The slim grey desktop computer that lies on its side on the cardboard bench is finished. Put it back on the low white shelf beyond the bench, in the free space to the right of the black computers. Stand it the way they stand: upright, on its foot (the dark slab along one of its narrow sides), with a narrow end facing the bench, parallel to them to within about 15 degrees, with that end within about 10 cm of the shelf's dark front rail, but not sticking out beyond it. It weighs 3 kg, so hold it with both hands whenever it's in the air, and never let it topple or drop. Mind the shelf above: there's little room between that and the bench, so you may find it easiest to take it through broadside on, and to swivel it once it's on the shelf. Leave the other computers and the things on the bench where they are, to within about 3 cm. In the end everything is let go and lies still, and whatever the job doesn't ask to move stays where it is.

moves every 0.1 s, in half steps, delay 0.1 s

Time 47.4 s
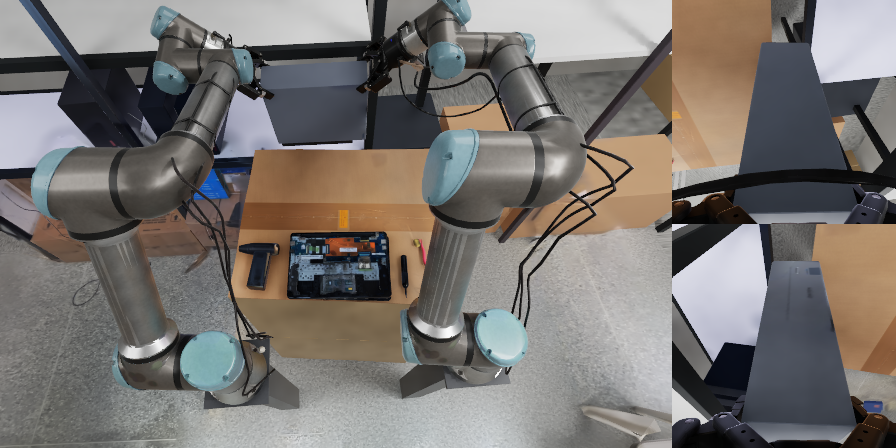C562 R510679461428569510501515401087 L452682459572568512496486599087

R454500524 L452494522
R458498522 L456494520
R458500522 L456494520500500500490
R458500524498500500490 L456494522
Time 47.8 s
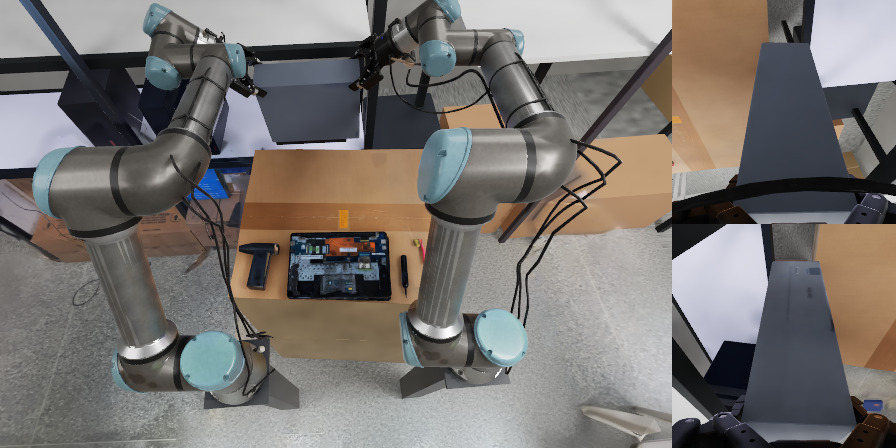C562 R504679463428569509501514401087 L447682462572569512496487599087

R458502524 L456496522498500500490
R456502526 L454496524
R456502526 L454496524
R456502526 L454496524
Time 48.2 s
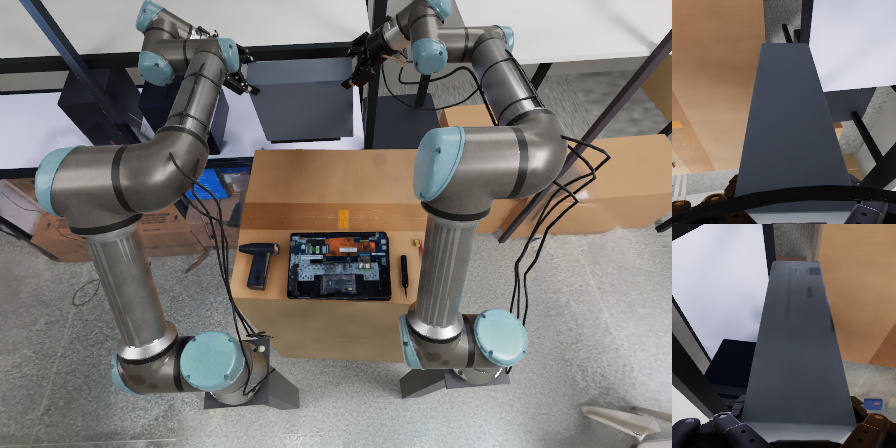C562 R499679466428569508501513401087 L442683464572569511496488599087

R456502526 L454496524
R460502525500500500490 L458496522
R460506525 L458500522500500498490
R460508525 L458504522
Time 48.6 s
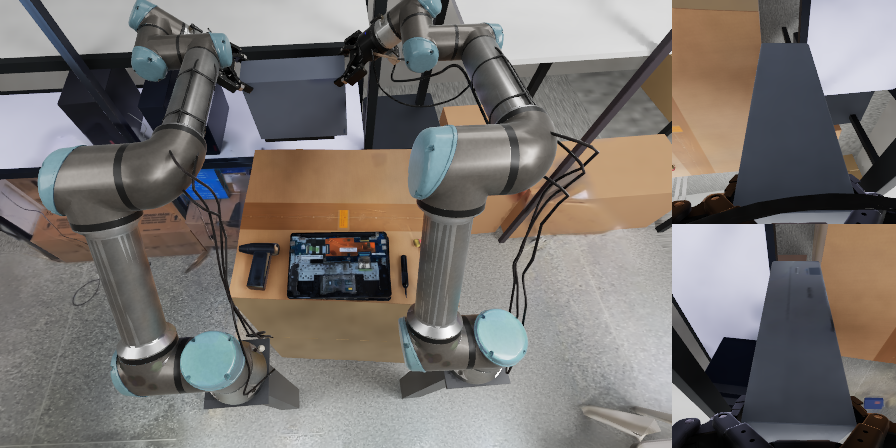C562 R494680468428569508501513401087 L436683466572569511496489599087

R460512525 L458506522
R460514525498500500490 L458508522
R460516525 L458508522498500500490
R458516526 L456510522
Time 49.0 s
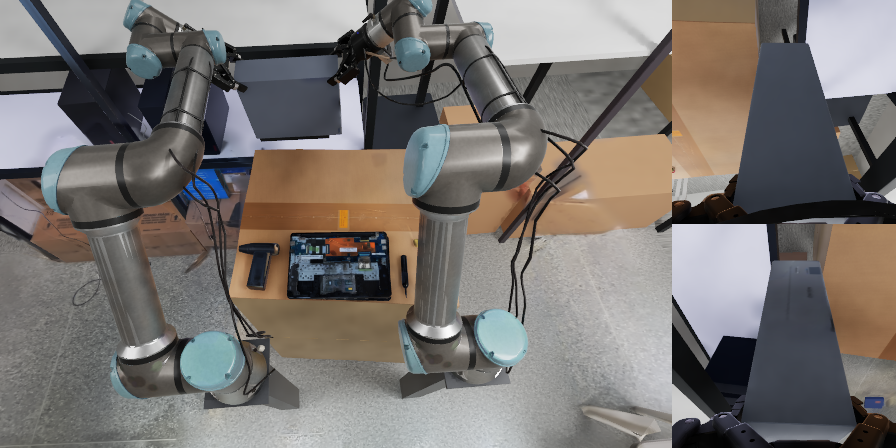C562 R489681471428569508501512401087 L432685469572569510496489599087

R458516526 L456510522
R462514523 L460508521
R466520523 L464514519
R470524521 L468520519
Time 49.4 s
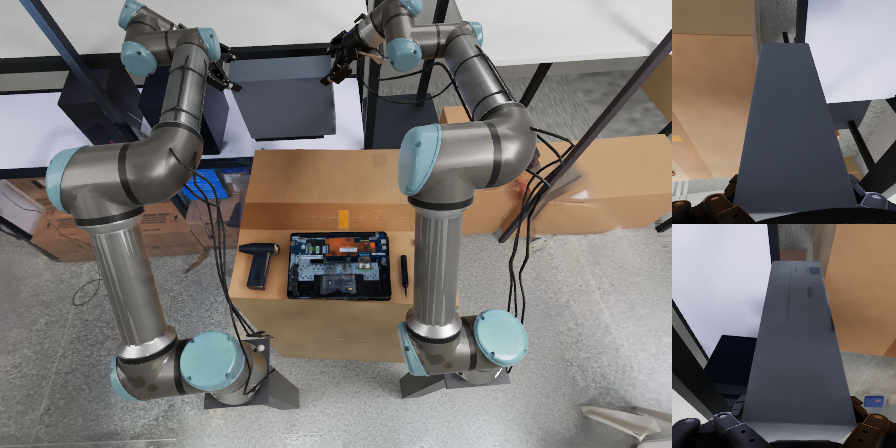C562 R484683473428569507501511401087 L427687471572569509496491599087

R470530519 L468526517
R472534520 L470528517
R472536520 L470530517
R472538520 L470532517
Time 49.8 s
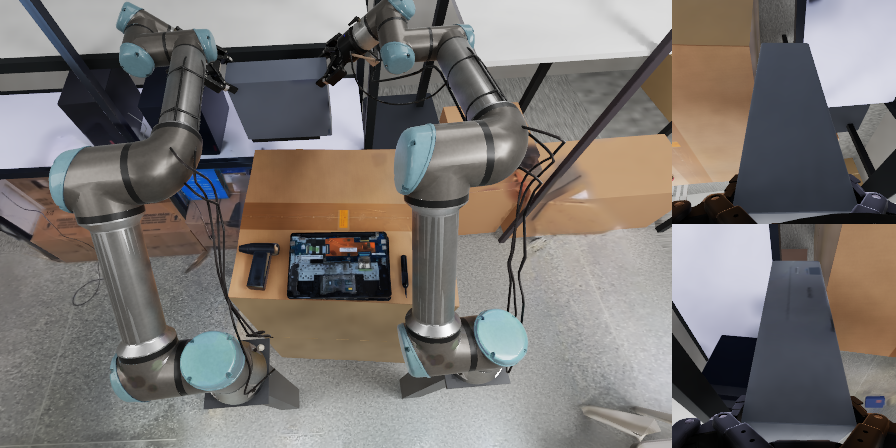C562 R481687475428569507501511401087 L423690473572569509496491600087

R472538520 L470532517
R474534518 L473528514
R481536514 L479530512
R487538513 L485534509
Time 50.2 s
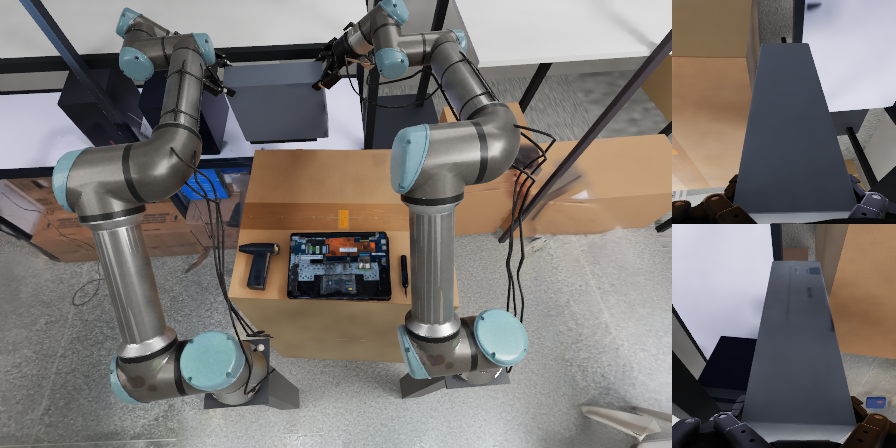C562 R478691477428569507501511401087 L420695475572569509496491600087

R491542511 L489536509
R495546510 L493540507
R495550508 L494544505
R497550508 L495546506
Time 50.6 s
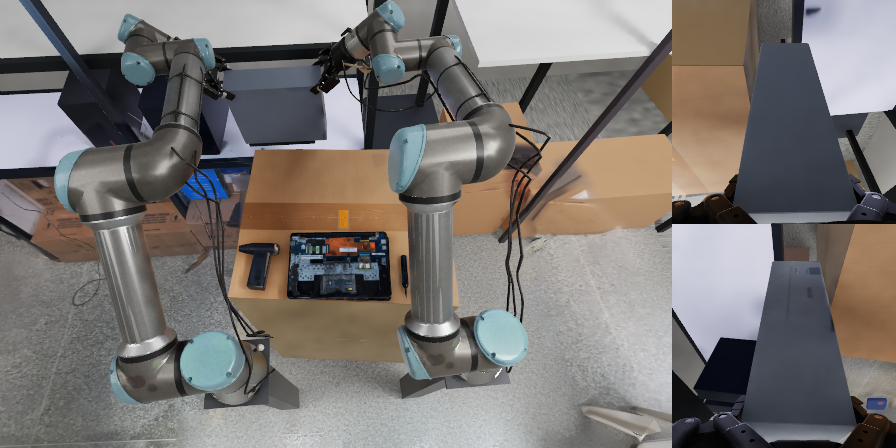C562 R476696478428569507501511401087 L419699476572569509496491599087

R497550508 L495546506
R497546508 L495542506
R497546510 L495542506504500498490
R497546510504500500490 L495542508
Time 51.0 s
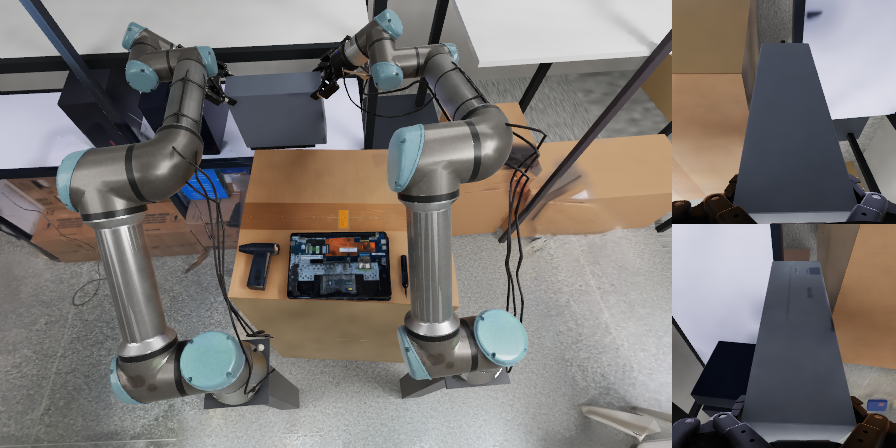C562 R476702478428569507501511401087 L418705476572569509496491599087

R499548512 L497542510
R499550512 L499542510
R501550514504500500490 L499544512504500500490
R501550514 L499544512
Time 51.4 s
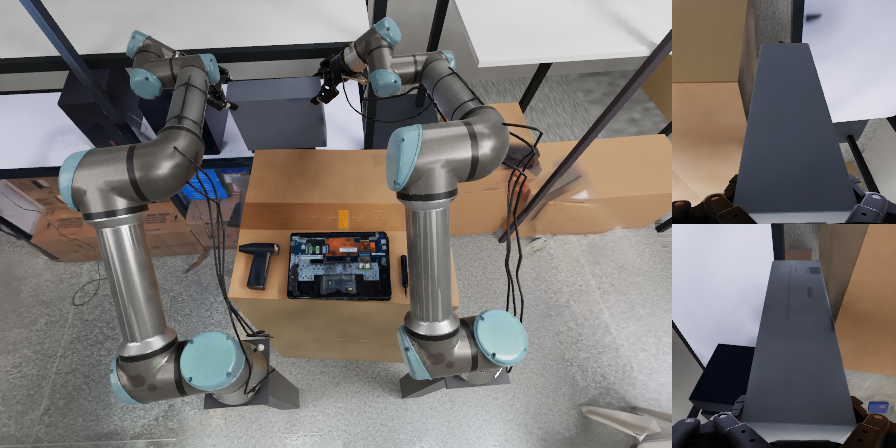C562 R475707479428569507501512401087 L418711477572569510496489599087

R501550514506500499490 L499544512506500501490
R501546512 L499540510
R501544516506500499490 L499540514506500499490
R500544520506500499490 L498538518506500499490
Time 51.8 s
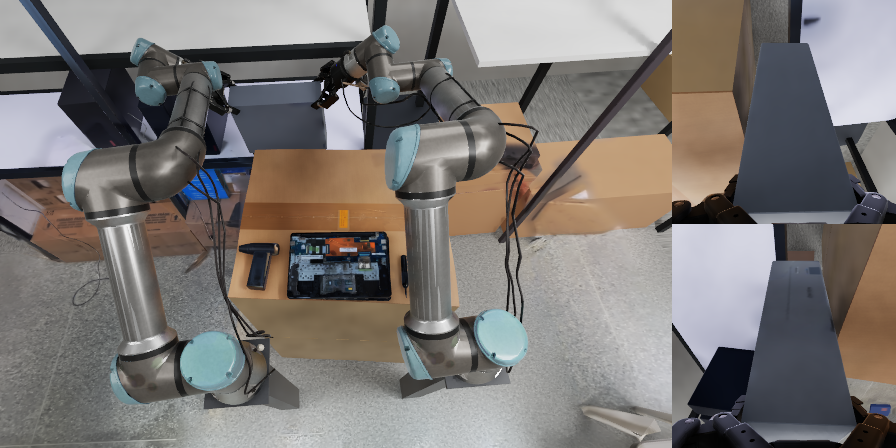C562 R475713480428569508501513401087 L418716478572569511496488599087

R500544524508500501490 L498538522508500499490
R500544526508500501490 L498538524508500499490
R498544528508500501490 L498538526508500499490
R498544528508500501490 L498538526508500501490
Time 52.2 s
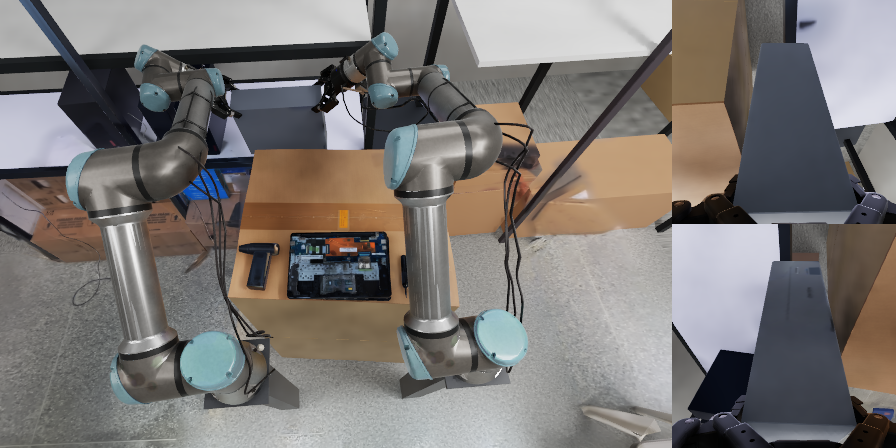C562 R475718482429569510501516401087 L418722480572568513496486599087

R497542530508500501490 L498536528508500501490
R500536528508500501490 L498532526508500501490
R499534530508500501490 L497530530508500501490
R499534534510500501490 L497528532510500499490
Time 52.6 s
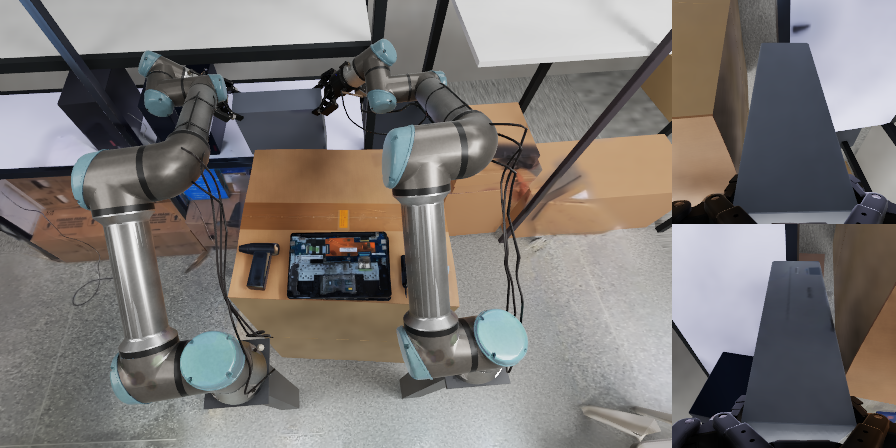C562 R475723485428569511502518402087 L417727483572568514496483599087

R499534536510500499490 L497528536510500499490
R499532538512500499490 L497528538510500499490
R499532540512500499490 L497528538512500499490
R497534540512500501490 L495528538512500499490
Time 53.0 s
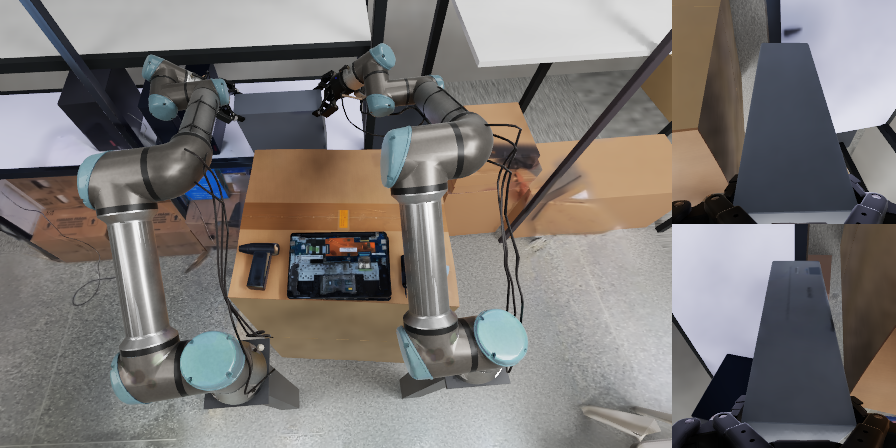C562 R475728488428568514501521402087 L417731487572568516496480598087

R497534540512500501490 L495528538510500501490
R497530538510500501490 L495524536510500501490
R497530534510500501490 L495524530508500501490
R498528528508500501490 L496524526508500499490
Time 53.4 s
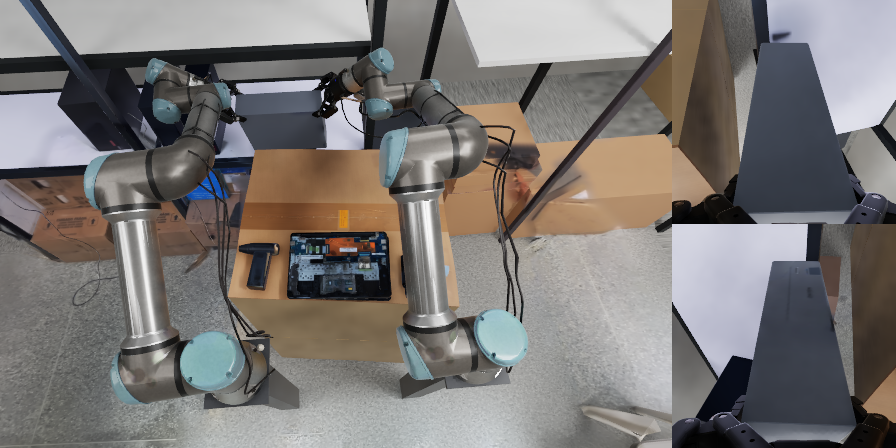C562 R474732492428568516502525403087 L417735491572567519496476597087

R498528524508500501490 L498524522506500499490
R500526522506500501490 L498522520506500499490
R500522520506500501490 L498520518
R500520518 L499516516
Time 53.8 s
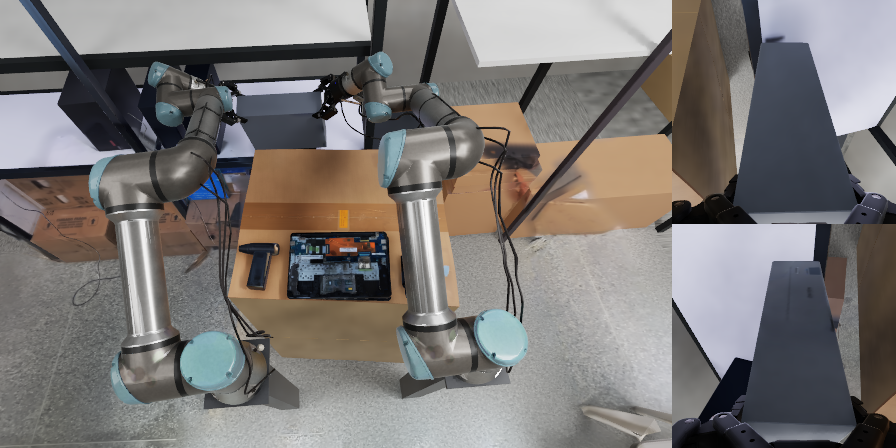C562 R474736495428567518502527404087 L416739493572567520496474597087

R501518516 L499514514506500501490
R501516516506502499490 L499512514
R501514514 L499510512
R501514514 L499510512
